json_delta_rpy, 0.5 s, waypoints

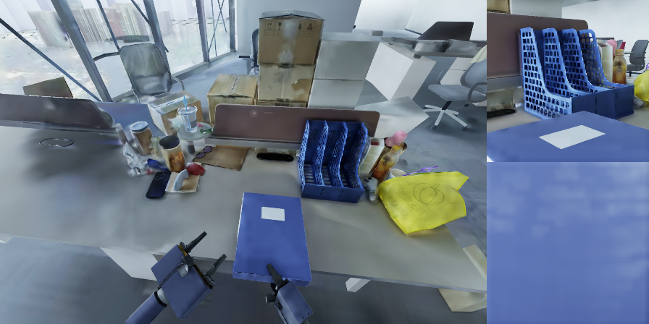R 445 -81 60, 87 49 -1, 1 0 100, 54. L 461 90 202, 67 -70 25, -73 -69 0, 82. Base. Camera 213 0 741, 74 0 -67, 0 -100 0

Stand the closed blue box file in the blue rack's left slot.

{"right": {"position": {"x": -0.5, "y": 0.3, "z": 5.1}, "grip": 0.16}, "left": {"position": {"x": -0.8, "y": 3.7, "z": 1.9}, "rotation": {"roll": -0.9, "pitch": -0.7, "yaw": 0.0}}, "base": {"forward": -0.1, "left": -0.1, "turn_left": 0.0}}
